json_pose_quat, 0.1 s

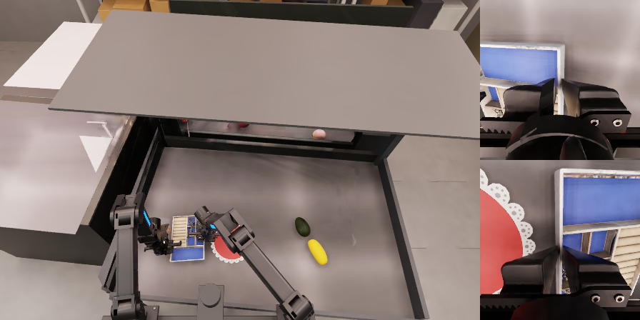R 358 87 26, 0 26 -97, -6 96 26, 6. L 306 239 26, 4 -25 -97, -6 97 -25, 6. Camera -93 -47 1344, 57 -2 -82, -1 -100 2
{"right": {"position": [0.358, 0.087, 0.026], "rotation": [0.002, -0.031, 0.991, 0.129], "gripper": 0.006}, "left": {"position": [0.306, 0.239, 0.026], "rotation": [0.018, -0.031, 0.991, -0.127], "gripper": 0.006}}

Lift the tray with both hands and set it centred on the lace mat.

{"right": {"position": [0.360, 0.085, 0.044], "rotation": [0.004, -0.032, 0.991, 0.126], "gripper": 0.000}, "left": {"position": [0.304, 0.238, 0.043], "rotation": [0.015, -0.032, 0.991, -0.132], "gripper": 0.000}}
